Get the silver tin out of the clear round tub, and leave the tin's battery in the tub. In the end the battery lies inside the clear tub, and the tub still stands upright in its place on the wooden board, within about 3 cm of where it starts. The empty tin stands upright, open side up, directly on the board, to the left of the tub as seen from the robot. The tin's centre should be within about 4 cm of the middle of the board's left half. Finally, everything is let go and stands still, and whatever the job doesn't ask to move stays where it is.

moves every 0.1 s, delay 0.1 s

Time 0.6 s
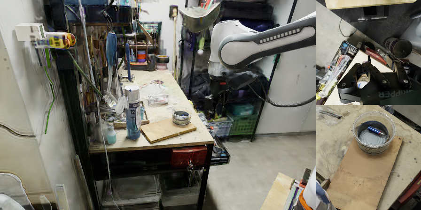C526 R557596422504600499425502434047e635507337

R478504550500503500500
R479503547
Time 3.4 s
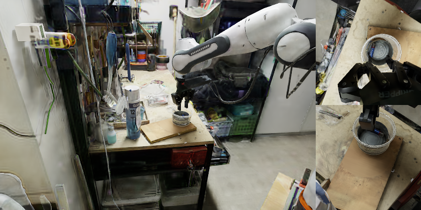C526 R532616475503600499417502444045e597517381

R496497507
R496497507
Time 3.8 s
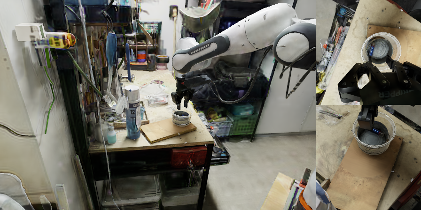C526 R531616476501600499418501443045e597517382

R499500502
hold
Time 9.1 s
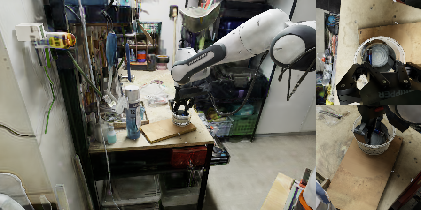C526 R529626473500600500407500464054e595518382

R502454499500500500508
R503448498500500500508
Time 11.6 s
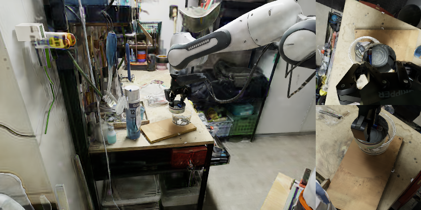C526 R522610467501600499413500451054e597516378

R458499478500475501508
R458499480500475501508
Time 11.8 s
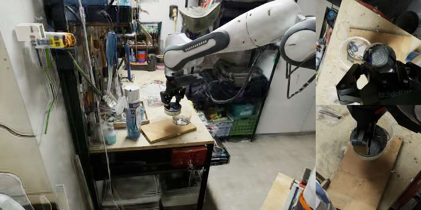C526 R516610462501600500419500441054e595516377

R457503482500475500508
R457508483500475500508
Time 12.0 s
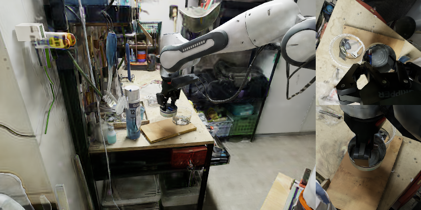C526 R511609457500600500427500432054e594516376

R461522488500481500508
R465533492499487500508
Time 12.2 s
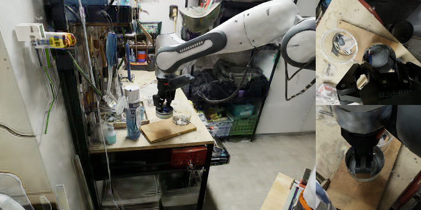C526 R506610453500600500435500424054e593516375

R474530500500492500508
R481532506500495501508
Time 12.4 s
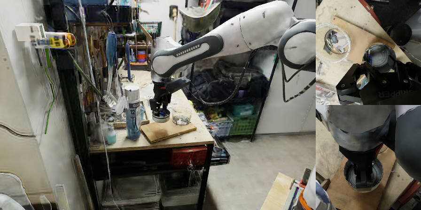C526 R502613450501600499439500420054e591517376

R485531509500496501508
R488527509500497501508
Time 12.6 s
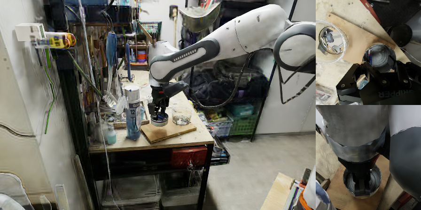C526 R501618450501600499441500420054e589519377

R489526508500497501508
R490523507501497501508
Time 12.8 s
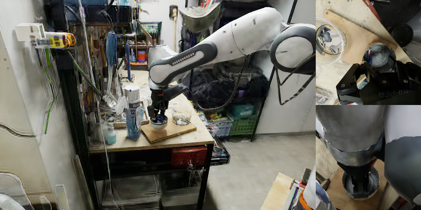C526 R500621450502600499441500419054e588520378

R491521507501498502508
R492519506501498502508
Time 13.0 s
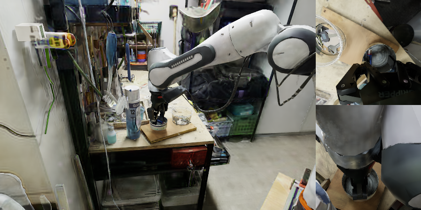C526 R500624450502600499441500419054e587521379

R493517505500498501508
R493515504500498501508
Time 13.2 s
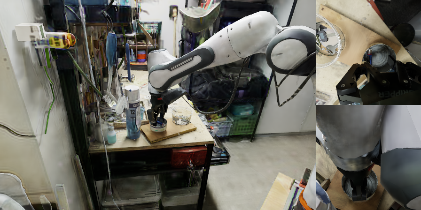C526 R500626451502600499441500419054e587521379

R493514505500498501508
R492515505501498502508
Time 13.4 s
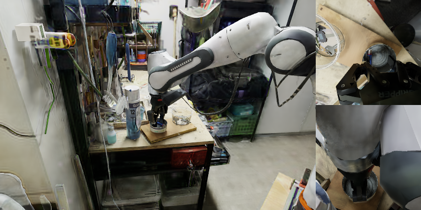C526 R500627451502600499441500419054e586521380

R493514505501498502508
R493513504501498502508
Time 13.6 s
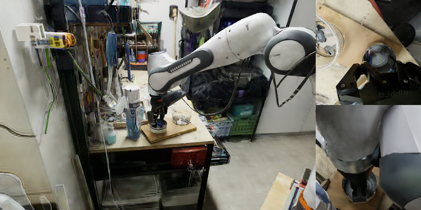C526 R499628451502600499441500419054e586522380

R494511504500498501508
R493509504500498501508
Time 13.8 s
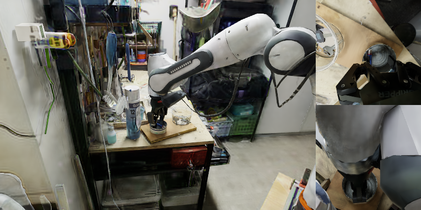C526 R499629451501600499441500419054e586522380

R493508504500498501496
R493507504
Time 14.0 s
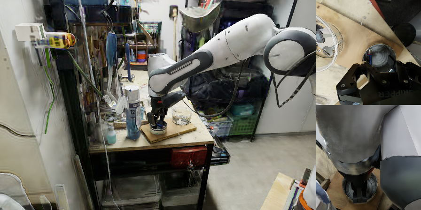C526 R500629451501600499441500419054e586522380

R493507504
R493506504
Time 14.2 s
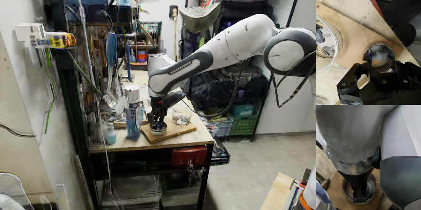C526 R499629451501600499442500419051e586522380

R494505504
R495502503
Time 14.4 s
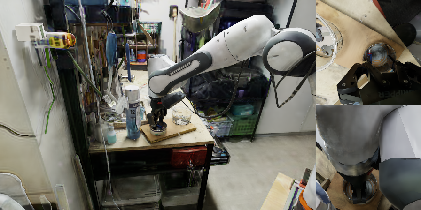C526 R499631451501600500442500418050e585522380

R496500502
R497499501
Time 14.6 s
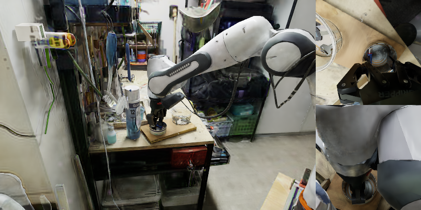C526 R498631452501600500443500418050e585523381

R498499500
hold
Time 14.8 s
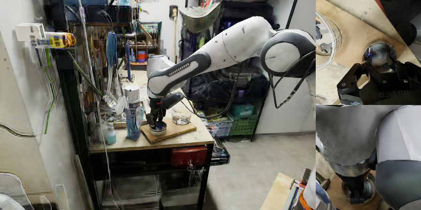C526 R498631452501600500443500418050e585523381

hold
hold
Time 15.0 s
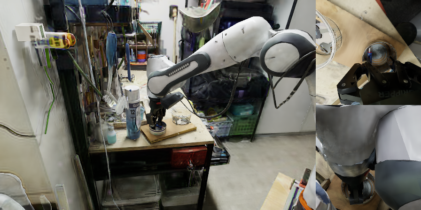C526 R498631452500600500443500418050e585523381

hold
hold
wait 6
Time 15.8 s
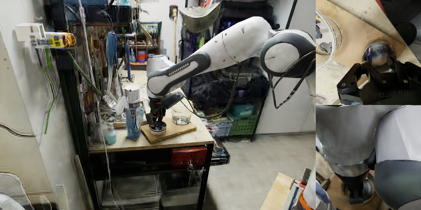C526 R498631452501600500443500418050e585523381

hold
R502497503503500498492
R505495507507500496492
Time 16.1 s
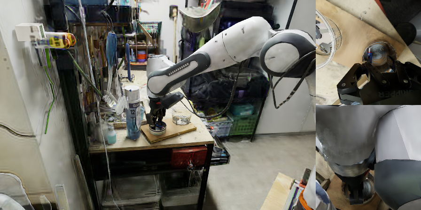C526 R498631452501600499443500418049e585523381

R506495509510500493485
R509496511513500491491
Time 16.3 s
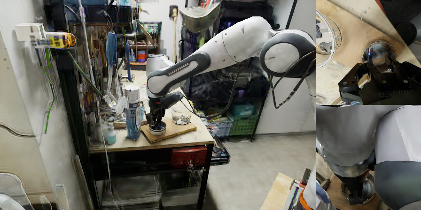C526 R497631452501600501443502418041e584523381

R510498512515501490484
R511500513516501489491
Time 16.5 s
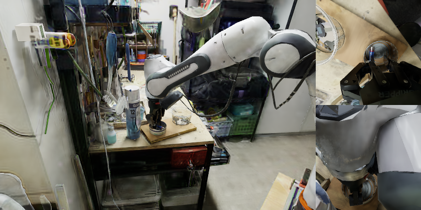C526 R498630453505600506444508418032e584523380

R511500513512501492494
R511501513508501495500
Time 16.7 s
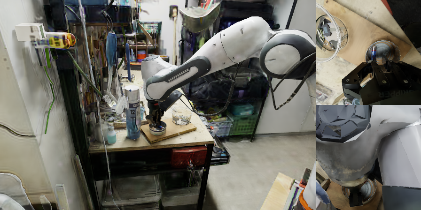C526 R499630454510599512444516419024e583523379

R511505512505501497500
R511508511505501497500
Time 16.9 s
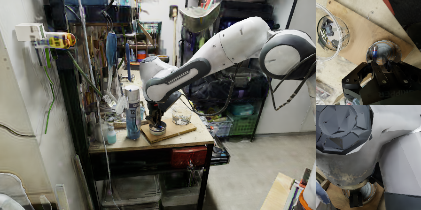C526 R499630455511598514444518419024e582524378

R508511509504501498500
R506513507504500498500
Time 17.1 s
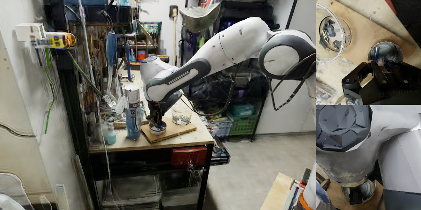C526 R500631456512598515444519419024e582524379

R505511506504500499500
R503508505501500501500
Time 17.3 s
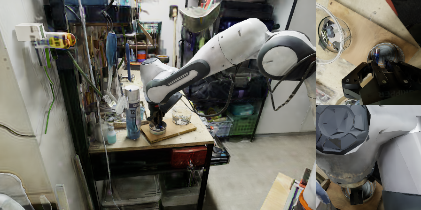C526 R501632456513598514444519419024e582524379

R501505504498500504500
R500505502494500507500
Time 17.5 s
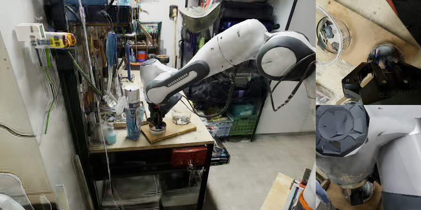C526 R501633456513598514444519419024e582525379

R498505500491500510500
R498504499490500510500
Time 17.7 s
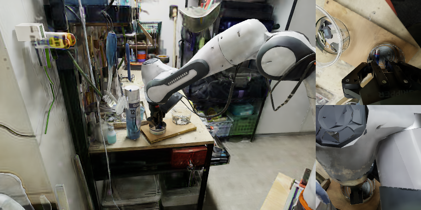C526 R501633456510599510443514419024e582525380

R497503498490500510500
R497503499493499507500
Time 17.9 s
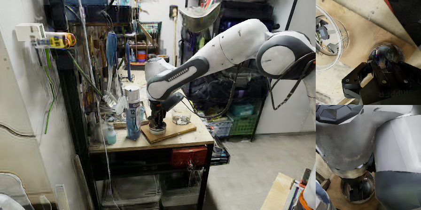C526 R500634455506600504442507419024e583525381

R498502500497499505500
R498502500
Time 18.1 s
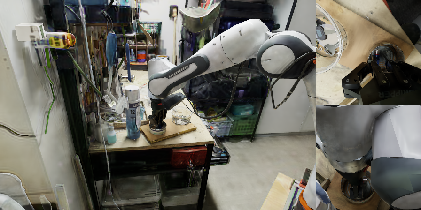C526 R500634455502600500442501418024e584525382

R498502500
R498502500
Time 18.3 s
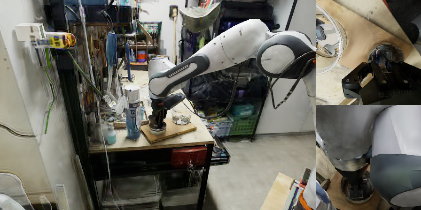C526 R500634455502600499442500418024e584525383

R499502501
R500502502
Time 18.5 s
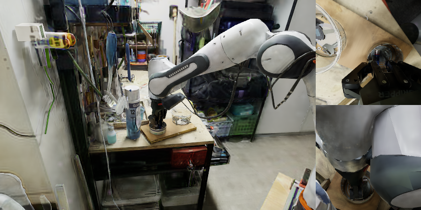C526 R500634455501600499443500418024e584525383

R501503501
R502503500
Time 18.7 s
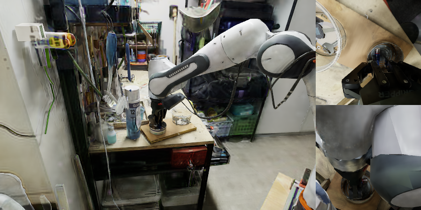C526 R499634455501600500443500418024e584525383

R502502499
R502502499
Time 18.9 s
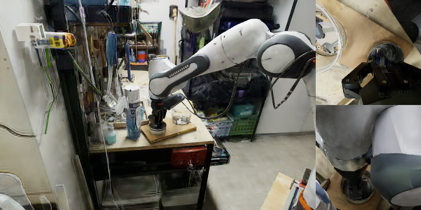C526 R499634455500600500443500418024e584525383

R502502499
R502502499
R501501499500500500476
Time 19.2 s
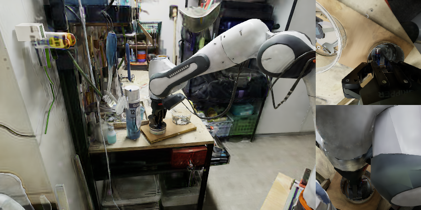C526 R499634455500600500443500418024e584524383

R501501499500500500476
R501491499499500499479
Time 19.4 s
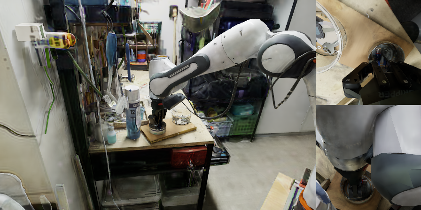C526 R499634456500600500443500418018e585524383

R500481497499500499486
R500465497499500499486
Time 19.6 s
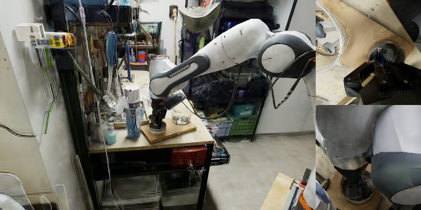C526 R500634456500600500443500418014e585524383

R500449497499500499486
R500437498
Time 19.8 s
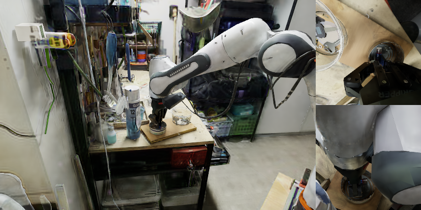C526 R500632456500600500443500418014e585524382

R500431499
R500447499
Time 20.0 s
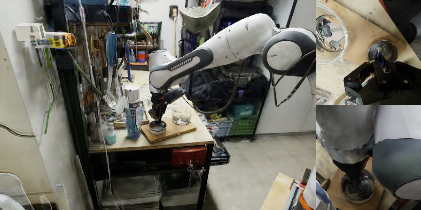C526 R500624455500600500443500418014e587522381

R500465500
R500482500
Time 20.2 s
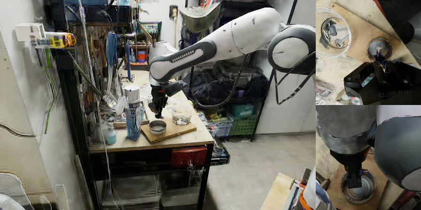C526 R500617455499600501443500418014e588520379

R500490501
R500491501
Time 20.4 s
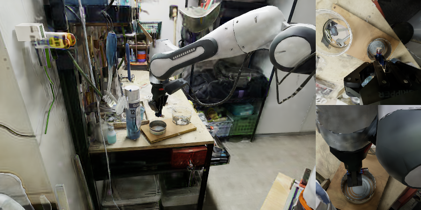C526 R500615455499600501443500418014e589520379

R499491501
R498491502
